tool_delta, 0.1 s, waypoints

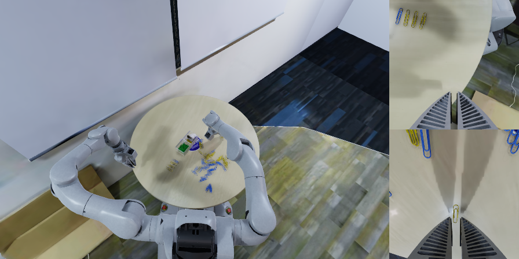R 203 1289 831, 33 90 27, -64 0 77, 15. L -373 1242 577, 17 98 -6, -38 1 -92, 9. Camera 1317, 0 83 56, 100 0 0

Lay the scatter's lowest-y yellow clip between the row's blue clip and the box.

R502501500500501501501 L500500501500500500501
